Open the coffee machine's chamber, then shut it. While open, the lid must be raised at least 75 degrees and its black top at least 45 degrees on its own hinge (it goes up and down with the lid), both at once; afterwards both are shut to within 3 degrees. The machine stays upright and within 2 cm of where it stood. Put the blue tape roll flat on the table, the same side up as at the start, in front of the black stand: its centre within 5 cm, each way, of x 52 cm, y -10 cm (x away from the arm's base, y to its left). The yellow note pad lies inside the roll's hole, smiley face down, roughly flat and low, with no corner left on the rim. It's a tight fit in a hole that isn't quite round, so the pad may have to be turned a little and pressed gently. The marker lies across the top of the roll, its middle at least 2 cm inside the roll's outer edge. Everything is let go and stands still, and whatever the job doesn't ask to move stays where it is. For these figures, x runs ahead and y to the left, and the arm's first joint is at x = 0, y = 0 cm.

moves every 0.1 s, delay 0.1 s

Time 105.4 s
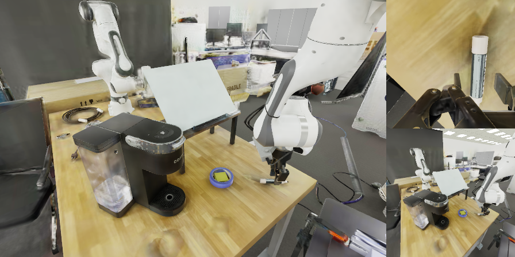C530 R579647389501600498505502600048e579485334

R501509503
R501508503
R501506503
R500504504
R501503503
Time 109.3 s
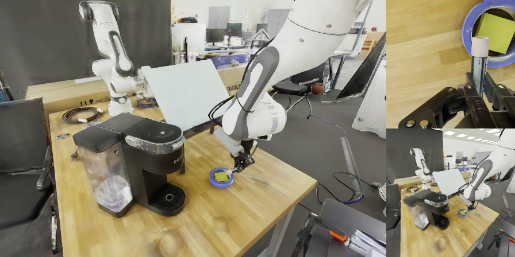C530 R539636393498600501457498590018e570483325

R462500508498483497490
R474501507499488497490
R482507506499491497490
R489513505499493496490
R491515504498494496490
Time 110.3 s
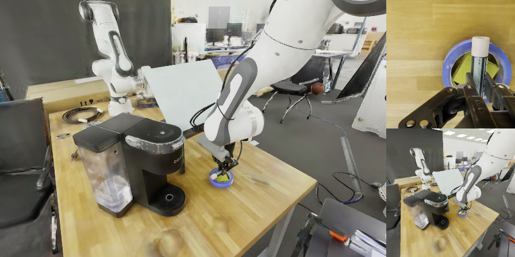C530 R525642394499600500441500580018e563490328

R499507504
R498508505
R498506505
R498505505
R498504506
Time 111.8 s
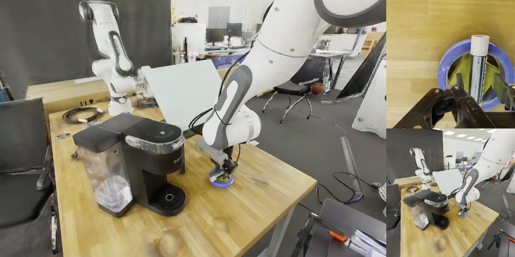C530 R525646396500600500439500579042e561493330

hold
R501499498
R501499498
R501499498
R501499498
R501499498
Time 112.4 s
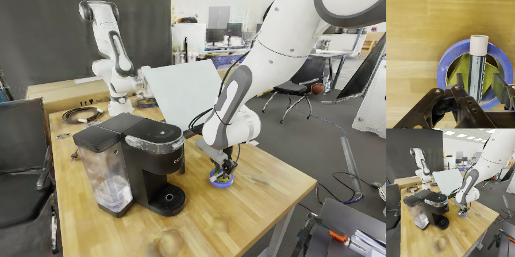C530 R525646396500600500439500579042e561493330

R501499498
R501499498
hold
hold
hold
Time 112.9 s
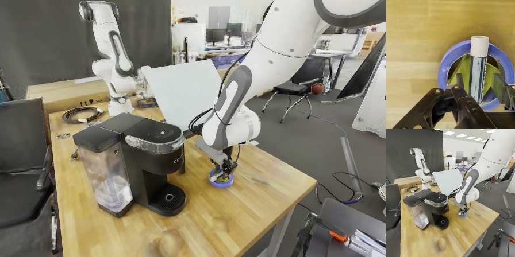C530 R525646395501600499440501580042e561493330

hold
R501482500
R501465500
R507445499500500501540
R513431496500500501540
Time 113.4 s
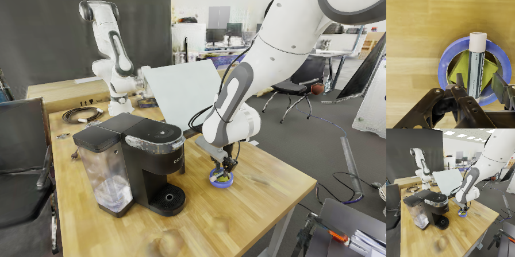C530 R525642396502600500440501580043e563490328

R522423493500500502540
R527421490500500502533
R522444488499500502523
R513467487499500502513
R506488488
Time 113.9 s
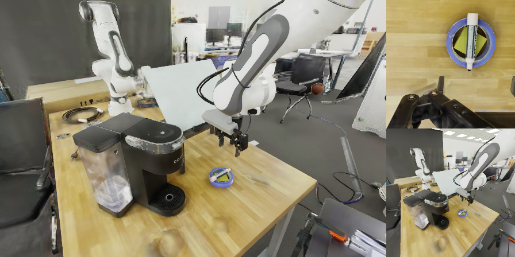C530 R532617398501600500440501580085e575477319

R502500491
R500504494
R499503497
hold
hold
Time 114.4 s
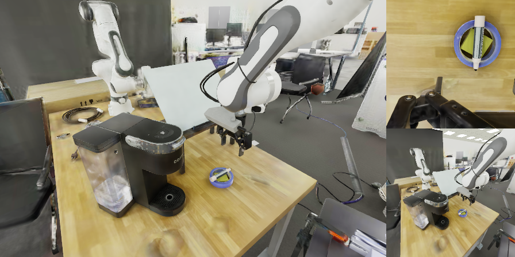C530 R533615395501600498440502580087e578475316

R499500502
R499500502
hold
hold
hold
hold
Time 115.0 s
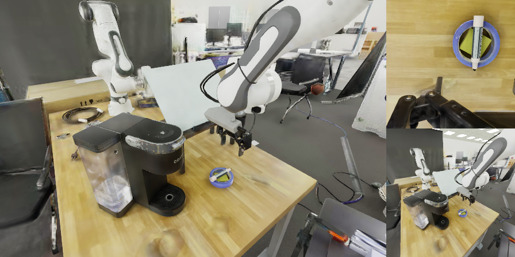C530 R533615395500600499440501580087e578475316

hold
hold
hold
hold
hold
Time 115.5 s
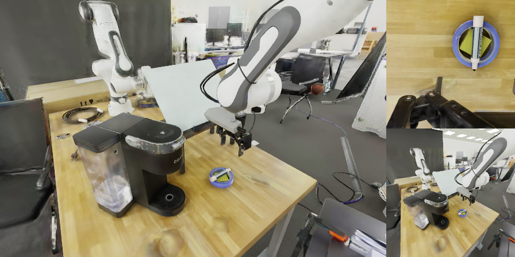C530 R533616395500600499439501580087e578475316

hold
hold
hold
hold
hold
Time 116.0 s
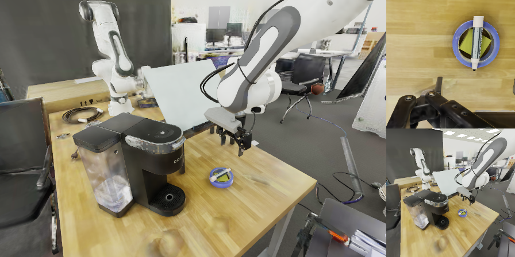C530 R533616395500600499439501580087e578475316

hold
hold
hold
hold
hold
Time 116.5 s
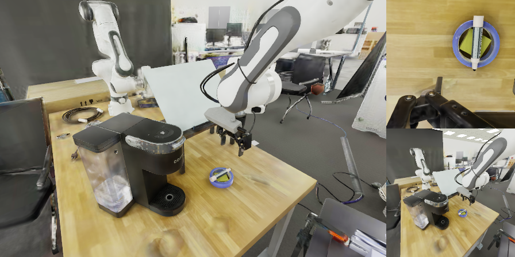C530 R533616395500600499439501580087e578475316

done
